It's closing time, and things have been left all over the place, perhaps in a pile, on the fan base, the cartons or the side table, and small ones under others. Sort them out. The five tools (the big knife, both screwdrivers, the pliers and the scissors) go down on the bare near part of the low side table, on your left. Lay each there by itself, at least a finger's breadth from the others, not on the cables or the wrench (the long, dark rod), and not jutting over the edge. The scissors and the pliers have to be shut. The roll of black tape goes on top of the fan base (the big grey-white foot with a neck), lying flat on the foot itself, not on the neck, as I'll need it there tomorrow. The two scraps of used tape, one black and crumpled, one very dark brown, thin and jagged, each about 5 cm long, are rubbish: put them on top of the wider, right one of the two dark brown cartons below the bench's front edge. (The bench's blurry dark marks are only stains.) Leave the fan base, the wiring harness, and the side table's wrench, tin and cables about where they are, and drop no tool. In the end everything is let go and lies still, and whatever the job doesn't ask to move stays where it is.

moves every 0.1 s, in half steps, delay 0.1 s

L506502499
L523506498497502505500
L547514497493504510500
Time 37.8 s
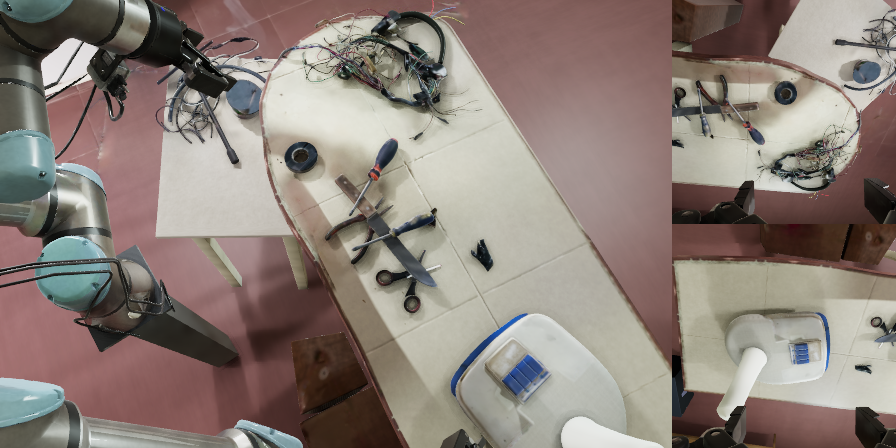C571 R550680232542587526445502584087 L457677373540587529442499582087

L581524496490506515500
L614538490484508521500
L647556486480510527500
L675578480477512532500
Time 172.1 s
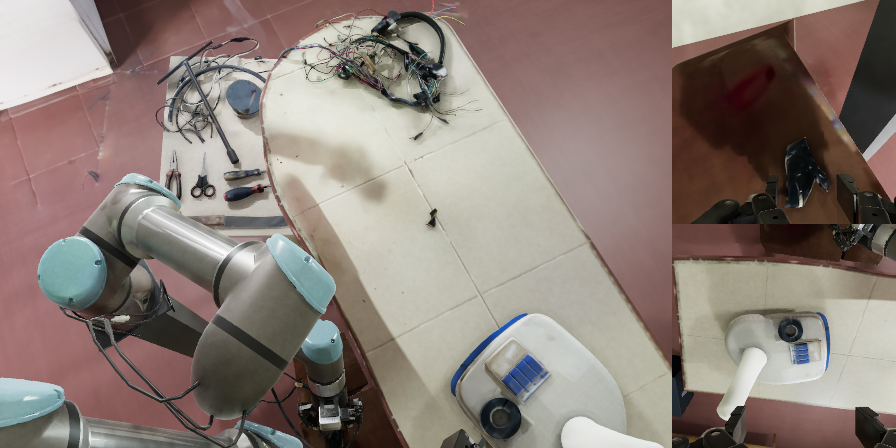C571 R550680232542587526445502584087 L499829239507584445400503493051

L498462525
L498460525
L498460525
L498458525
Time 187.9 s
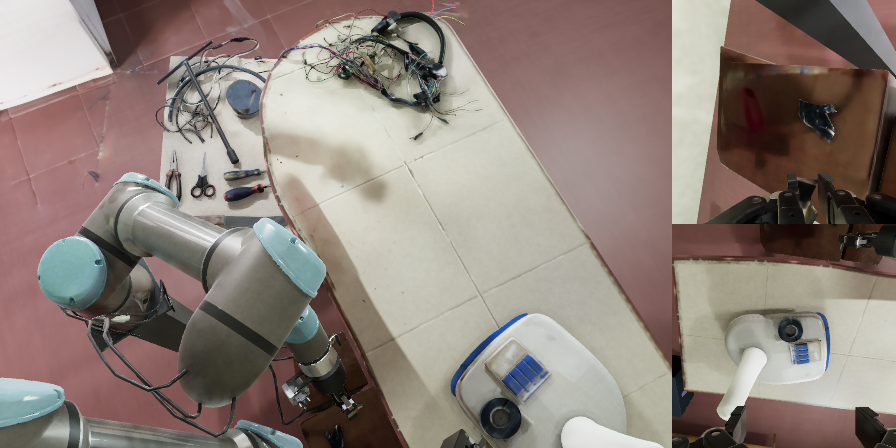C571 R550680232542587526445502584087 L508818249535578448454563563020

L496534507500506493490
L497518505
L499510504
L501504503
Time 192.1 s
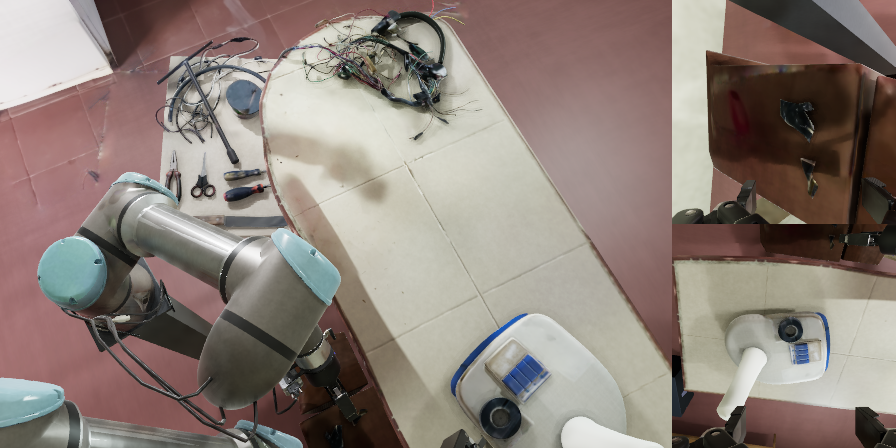C571 R550680232542587526445502584087 L506819252536577447458564564087

hold
hold
hold
hold
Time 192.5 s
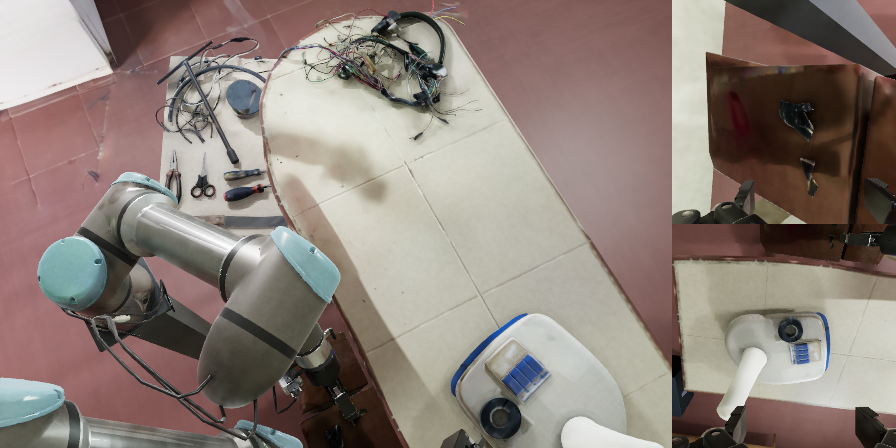C571 R550680232542587526445502584087 L506819252535577447458564564087

L503498499
L506488499502498501500
L509472497502498504500
L512452496504498505500
L511432498507498507500
L509414501512500508500
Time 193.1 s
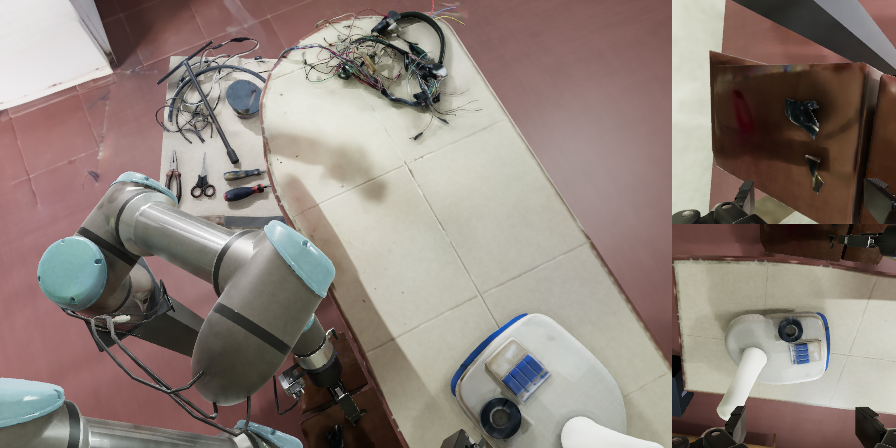C571 R550680232542587526445502584087 L507815252535578448457563565087

L504396505513500509500
L495382511515500510500
L484370518517500511500
L471364526518500512500
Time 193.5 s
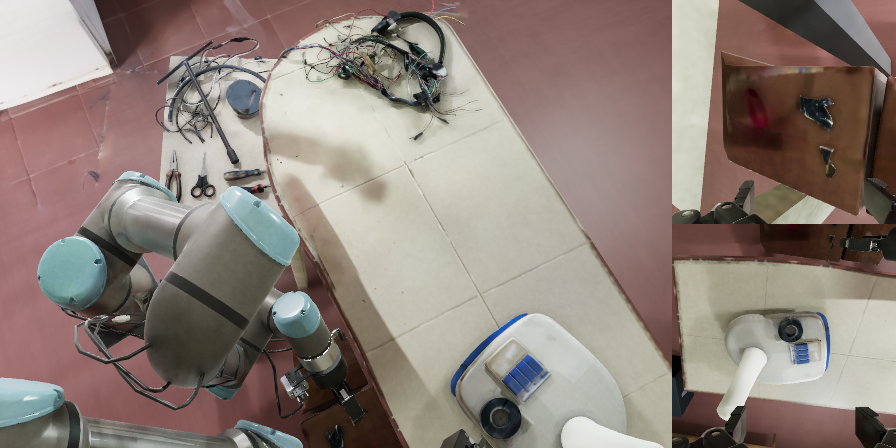C571 R550680232542587526445502584087 L508803253532582452454557568087

L457362537518500512500
L444362545520500513500
L431368555520500513500
L419376562520500513500
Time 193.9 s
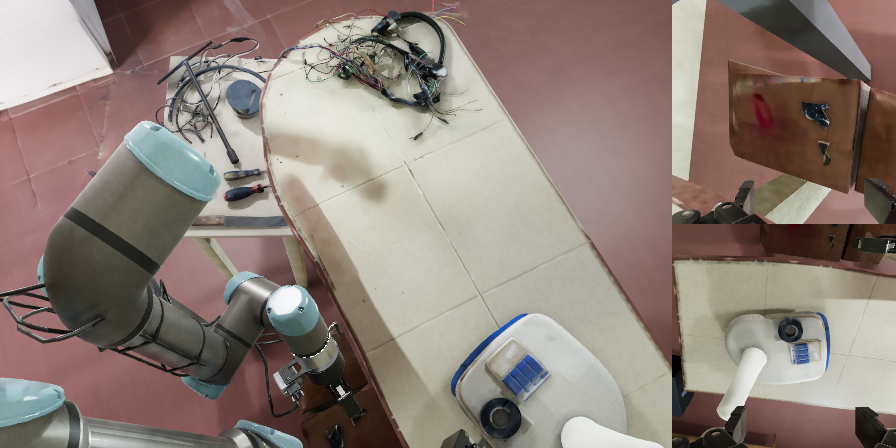C571 R550680232542587526445502584087 L503786257527587459451549572087

L411386566518502512500
L408400569518502512500
L408414569517502511500
L411428566515502510500
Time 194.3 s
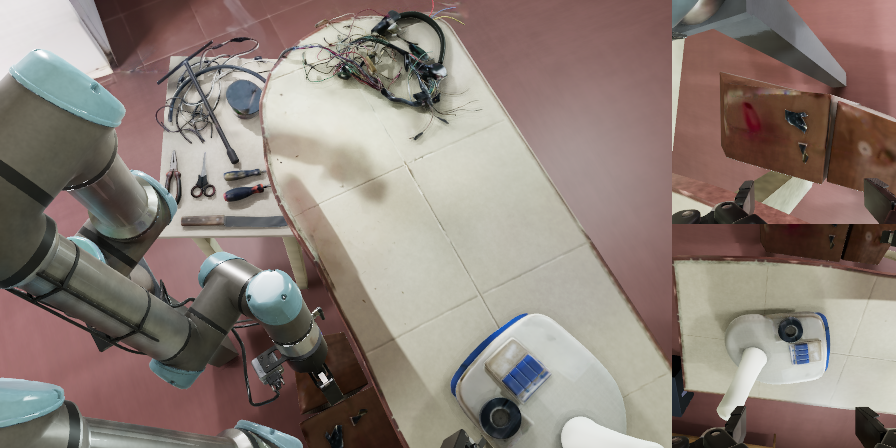C571 R550680232542587526445502584087 L493772265523591466449541576087

L420444560513502509500
L434458550510500507500
L452472538508500505500
L468484524
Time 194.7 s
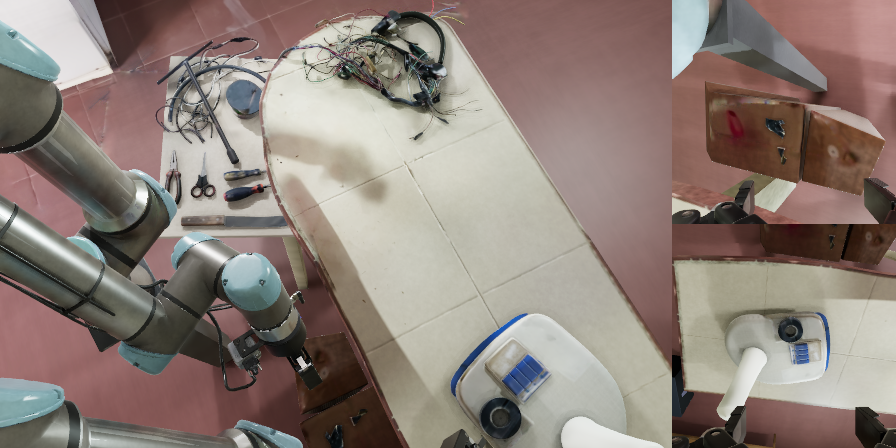C571 R550680232542587526445502584087 L484765271519593470449536578087

L481492514
L490496508
L494500506
L496500502
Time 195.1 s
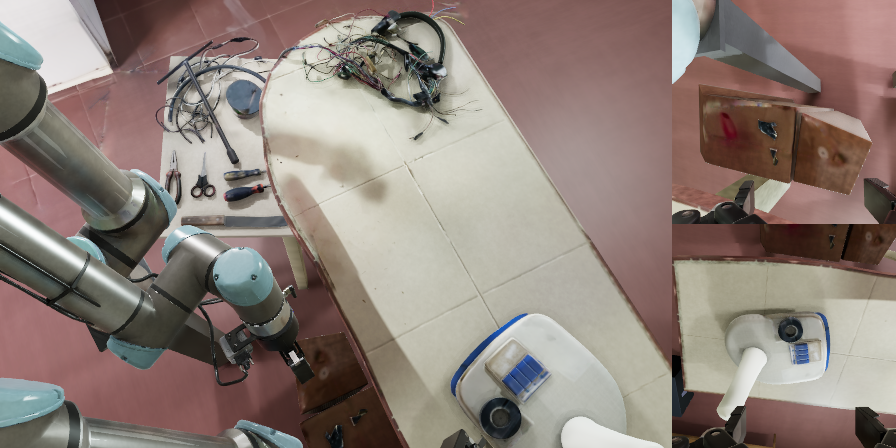C571 R550680232542587526445502584087 L482764273519594472448534579087

hold
hold
hold
hold
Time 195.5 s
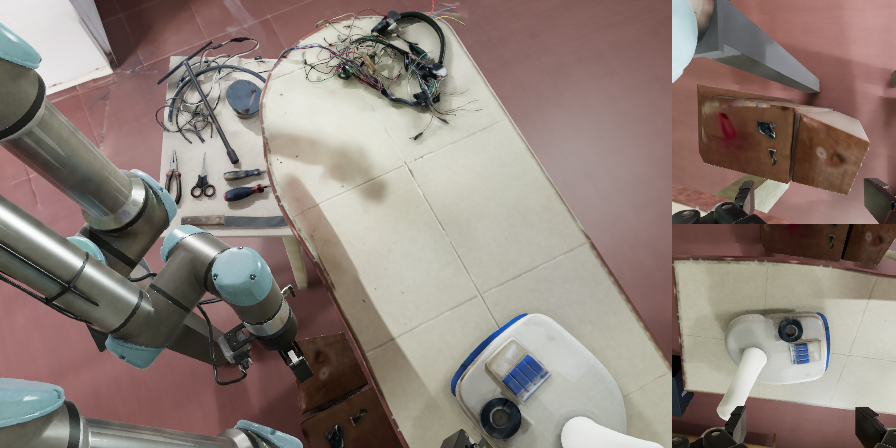C571 R550680232542587526445502584087 L481764273518594472448534579087

hold
hold
hold
hold
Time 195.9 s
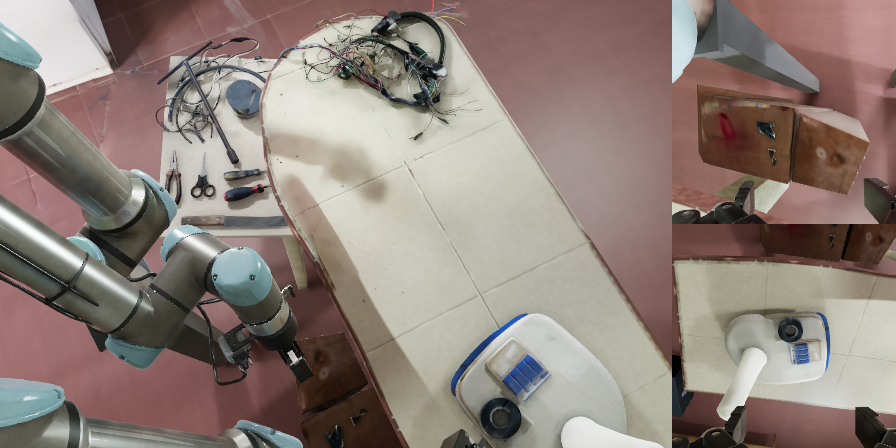C571 R550680232542587526445502584087 L481764273518594472448534579087

hold
hold
hold
hold
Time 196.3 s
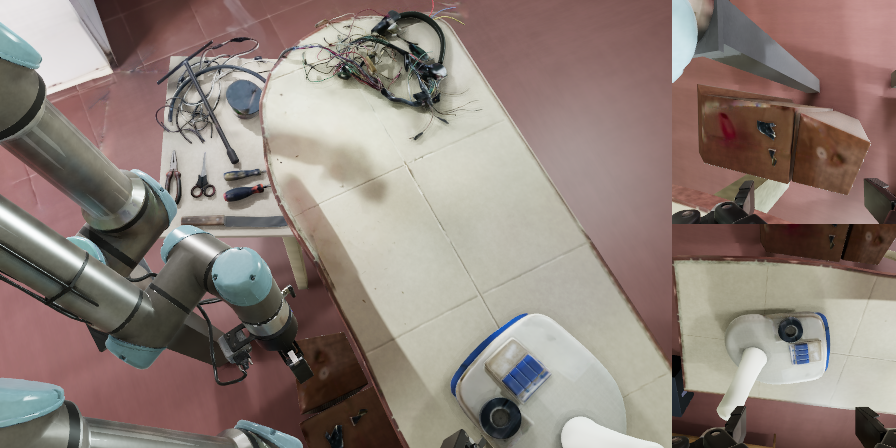C571 R550680232542587526445502584087 L481764273518594472448534579087

hold
hold
hold
hold
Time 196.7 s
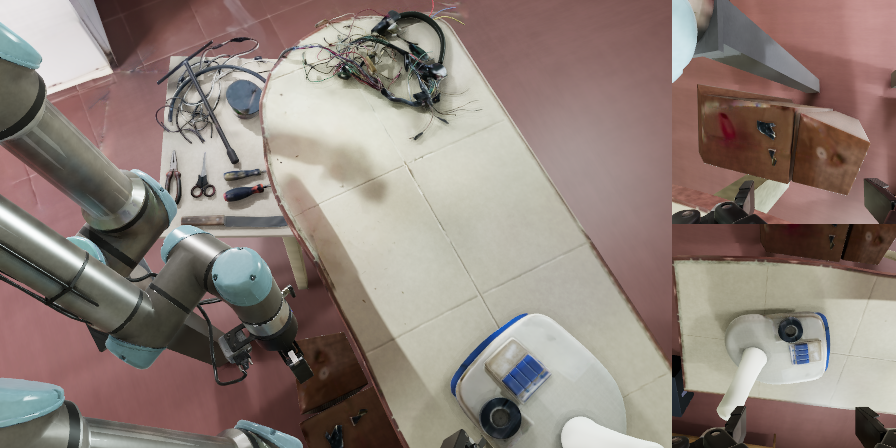C571 R550680232542587526445502584087 L481764273518594472448534579087

done
